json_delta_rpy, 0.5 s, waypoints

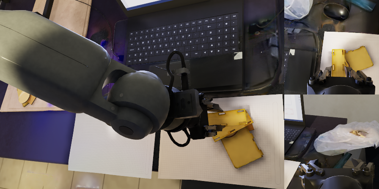R 296 -342 177, 78 20 -59, 25 -97 1, 89. L 291 -36 78, 17 -22 -96, -98 -17 -14, 35. Camera 150 -208 716, 26 50 -83, 15 -87 -48

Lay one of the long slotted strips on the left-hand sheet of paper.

{"left": {"position": {"x": 44.5, "y": 77.5, "z": 81.8}, "rotation": {"roll": -4.3, "pitch": 5.0, "yaw": 18.3}, "grip": 0.27}}
